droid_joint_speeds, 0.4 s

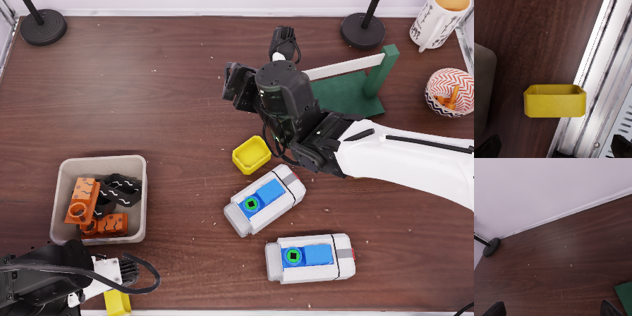R joints 47 116 77 15 23 43, 435 -21 169, 86 35 -38, 13 -86 -50, 79. L joints -71 55 38 -57 0 1, 60 224 99, 8 -26 -96, -95 -32 0, 94. Camera 3 0 723, 43 0 -90, 0 -100 0

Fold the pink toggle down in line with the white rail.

[0.05, -0.38, -0.21, -0.74, -0.27, 0.34, 0.00, 0.00, -0.01, 0.00, 0.00, 0.00, 0.00, 0.00]
